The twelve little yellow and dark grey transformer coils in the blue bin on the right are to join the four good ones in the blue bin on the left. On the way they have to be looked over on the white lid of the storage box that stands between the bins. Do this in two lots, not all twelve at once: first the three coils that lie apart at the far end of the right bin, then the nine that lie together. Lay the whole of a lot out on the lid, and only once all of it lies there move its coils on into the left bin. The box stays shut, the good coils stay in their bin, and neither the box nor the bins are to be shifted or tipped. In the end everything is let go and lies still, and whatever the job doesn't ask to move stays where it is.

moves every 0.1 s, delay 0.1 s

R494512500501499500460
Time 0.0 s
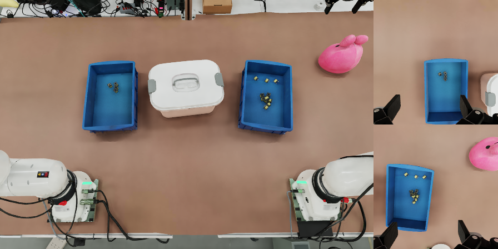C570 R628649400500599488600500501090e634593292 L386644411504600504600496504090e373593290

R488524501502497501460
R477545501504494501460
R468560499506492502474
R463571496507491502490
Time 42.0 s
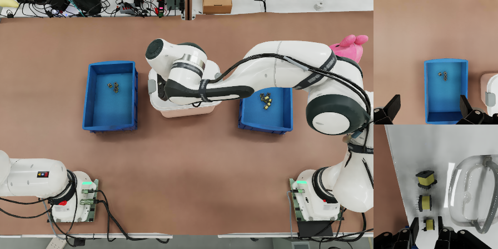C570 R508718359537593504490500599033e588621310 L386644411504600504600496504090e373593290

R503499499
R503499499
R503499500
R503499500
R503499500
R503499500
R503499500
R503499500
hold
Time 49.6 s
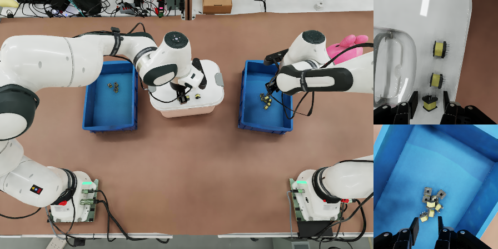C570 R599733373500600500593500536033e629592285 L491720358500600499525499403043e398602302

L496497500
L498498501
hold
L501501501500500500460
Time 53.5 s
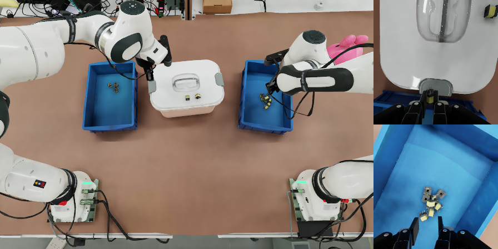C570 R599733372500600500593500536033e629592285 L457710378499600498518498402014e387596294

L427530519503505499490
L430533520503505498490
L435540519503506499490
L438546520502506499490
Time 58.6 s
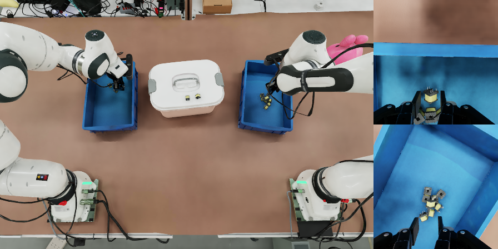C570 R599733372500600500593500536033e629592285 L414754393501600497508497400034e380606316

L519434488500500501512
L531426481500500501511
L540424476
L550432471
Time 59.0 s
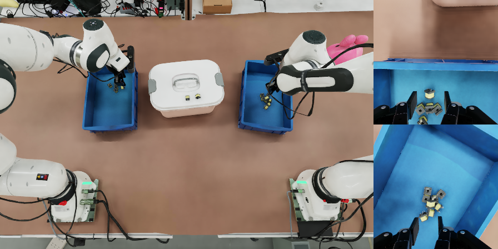C570 R599733372500600500593500536033e629592285 L422737392502600498507498400046e380600306

L557440469
L564449468500498502500
L567455470500497502500
L571459472500497501500
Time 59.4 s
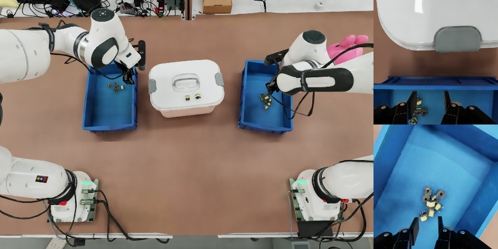C570 R599733372500600500593500536033e629592285 L439718381501600499506499400046e383595293

L574461474
L577465475
L579468475499497501500
L581473475499497501500
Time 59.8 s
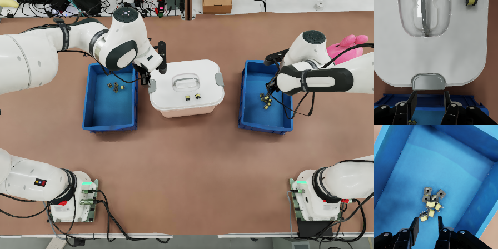C570 R599733372500600500593500536033e629592285 L460707371501600500507500400046e386594288

L583479477499497501500
L580490481
L578499485499498502500
L563512493499498502500
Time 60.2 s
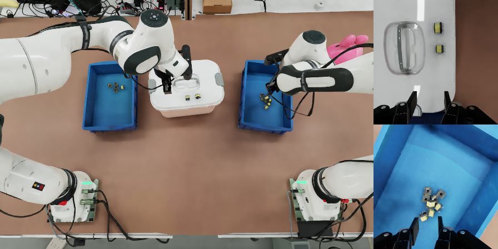C570 R599733372500600500593500536033e629592285 L482699359502600501508501400046e390595288

L550521500498498502500
L532520508498497502500
L519514513499497502500
L512507515500498502500
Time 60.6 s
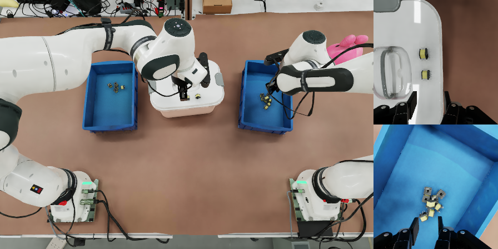C570 R599733372500600500593500536033e629592285 L495703354501600499508499400046e395598295

L509502514501498502500
L507500513502498502500
L506501513502498502500
L507501510
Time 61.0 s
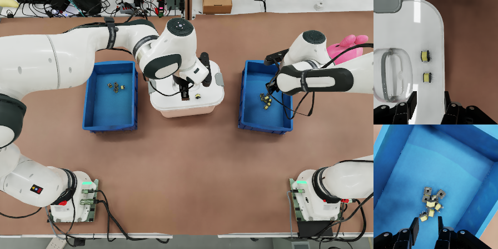C570 R599733372500600500593500536033e629592285 L495703355501600500508499400046e396599297

L508502508
L506501506
L503500504
hold
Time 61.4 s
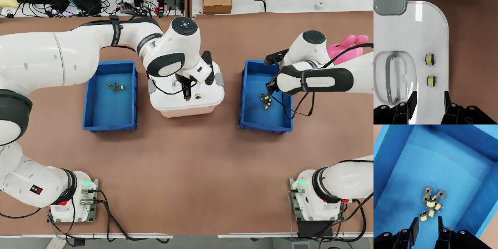C570 R599733372500600500593500536033e629592285 L497704357500600500510500400046e398601299

L498498500
L498497499
L497498498
L497498498
L497498499
L497498499
L497498499
L497498499
L497498499
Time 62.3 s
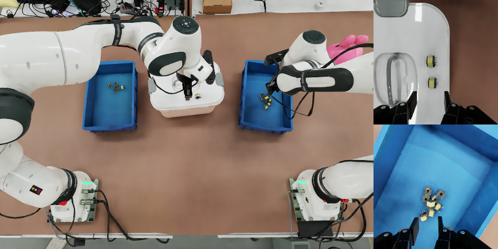C570 R599733372500600500593500536033e629592285 L498704358500600500510500400046e398601300

L497499499
L497500498
L497501498
L497502498
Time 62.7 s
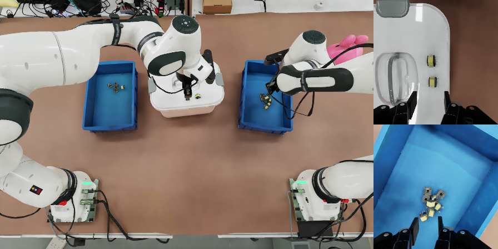C570 R599733372500600500593500536033e629592285 L498703358500600500510500400046e398601299

L498502499
hold
hold
hold
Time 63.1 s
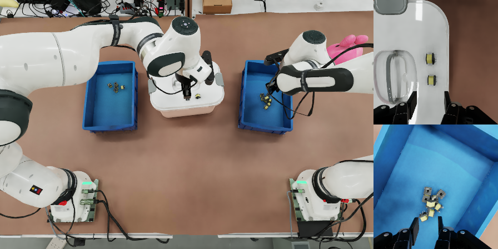C570 R599733372500600500593500536033e629592285 L497704357499600500510500400046e398601299

L502500501
L502500501
L505511502
L508521503500502499500
L508533502
L508542502499503500500
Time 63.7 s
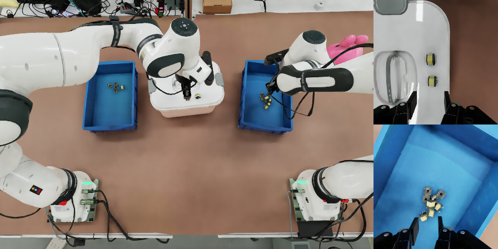C570 R599733372500600500593500536033e629592285 L497705358500600501509501400046e398601299

L509542502
L509539502
L508527501
L506517500
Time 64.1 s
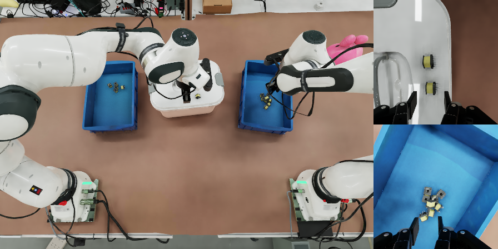C570 R599733372500600500593500536033e629592285 L497715357500600500507500400046e400603302

L506509501
L506505501
L506505501
L506505501
L506505501
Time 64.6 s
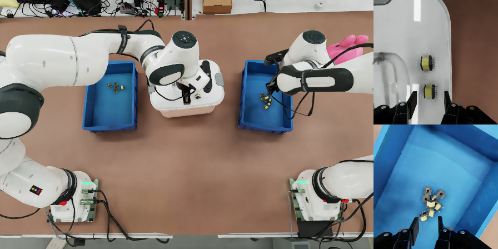C570 R599733372500600500593500536033e629592285 L497717357500600500507500400046e400604303

L505505501
L505505501
L504504502
L503502503
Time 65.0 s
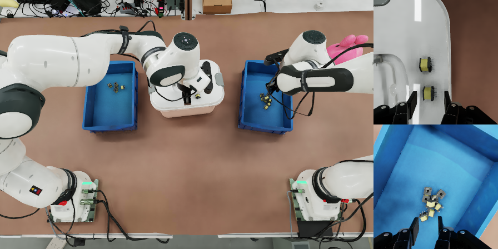C570 R599733372500600500593500536033e629592285 L498718357500600500507500400046e401604304

L503500503
L503498502
L502497501
L501498500500500500460
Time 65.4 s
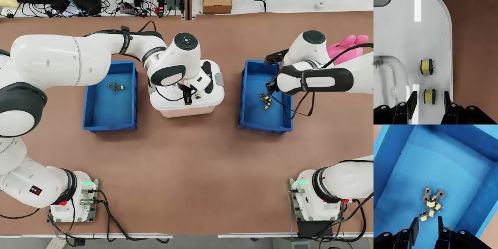C570 R599733372500600500593500536033e629592285 L498719358500600500507500400046e401604304

L500499499500500501460
L499500499500500501460
L498500499500500501473
L498500499499500501485
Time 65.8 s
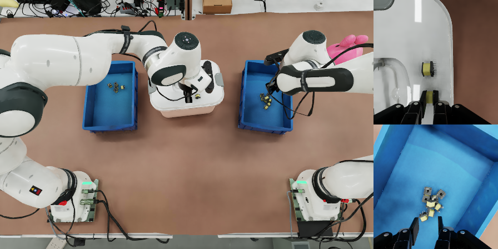C570 R599733372500600500593500536033e629592285 L499718358500600500507500400015e401605304

L498500500499500501485
L499500500500500500485
hold
hold
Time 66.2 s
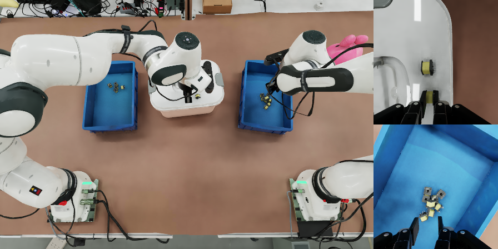C570 R599733372500600500593500536033e629592285 L498718358500600500507500400015e401605305

hold
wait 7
L496490500
L493479500
L477467504
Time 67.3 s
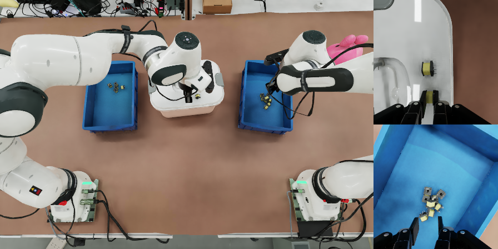C570 R599733372500600500593500536033e629592285 L499718358500600500507500400015e401604304

L461455507
L437457509
L419465509
L407482507
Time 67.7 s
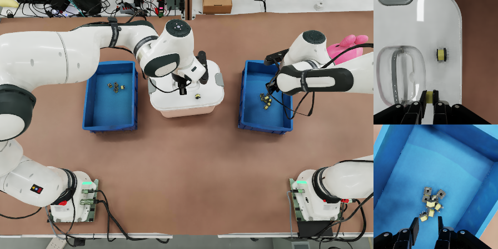C570 R599733372500600500593500536033e629592285 L491709364501600501508501400015e396601300

L402494505
L404505504
L408511505
L412517505
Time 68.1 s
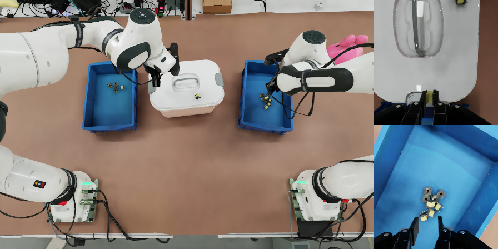C570 R599733372500600500593500536033e629592285 L464708370499600500507500400015e387595290

L414520505
L417523505
L419525505
L422529505
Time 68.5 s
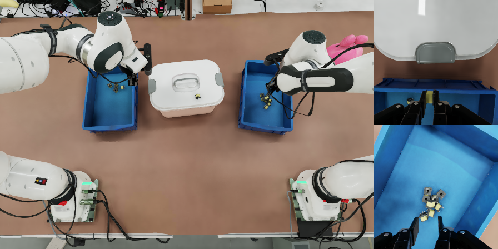C570 R599733372500600500593500536033e629592285 L439715375499600500507500400015e382593286

L424531506
L427536506499501498490
L429540506
L436549507
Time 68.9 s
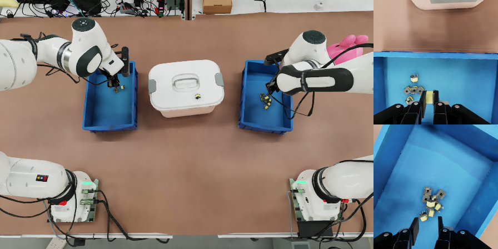C570 R599733372500600500593500536033e629592285 L415725380499600501508501400015e379593287

L442556508
L455559507
L465559505
L479550503
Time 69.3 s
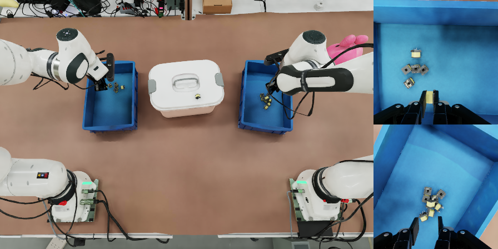C570 R599733372500600500593500536033e629592285 L398739383500600501508501400015e376595296

L488542501
L495527500
L497515501
L497507502
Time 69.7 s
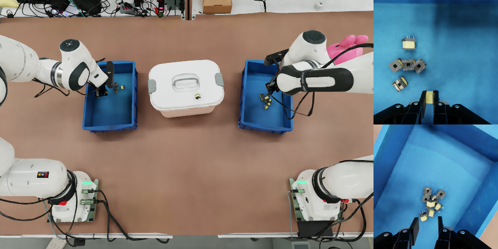C570 R599733372500600500593500536033e629592285 L395752382501600500508499400015e375600306

L497503503
L497502503
L497502503
L497502502
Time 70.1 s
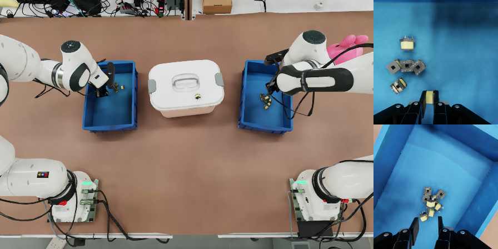C570 R599733372500600500593500536033e629592285 L395753383501600500507500400015e375600307

L497502502
L497502502
L497502502
L497502502
L498502502
L499501501500501501518
L500501500500501500518
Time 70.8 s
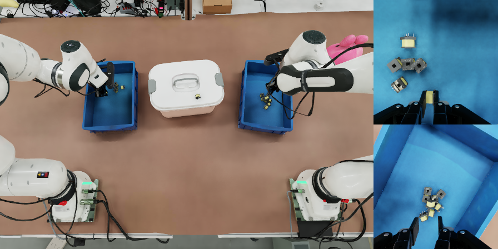C570 R599733372500600500593500536033e629592285 L394754383500600500507500400015e375601308

L501500500500500500518
L501499499500500500509
hold
hold
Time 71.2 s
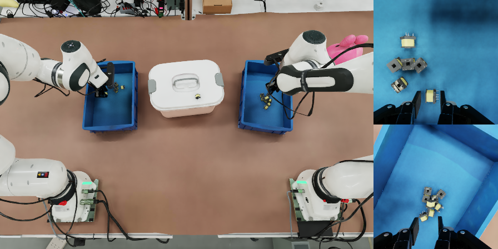C570 R599733372500600500593500536033e629592285 L394754383500600500506500400033e375600308

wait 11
L503486499
L506473498
L519454495500500500513
L532438491500499500513
L547430486500499500512
L558430482
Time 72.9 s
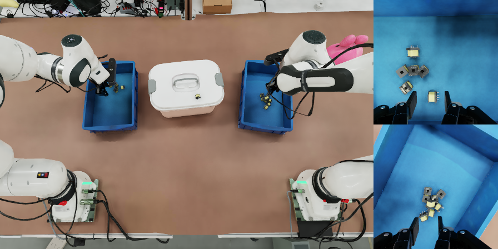C570 R599733372500600500593500536033e629592285 L399744383500600500505500400046e376597301

L565436480
L568444479
L570451480
L571456481498498498500
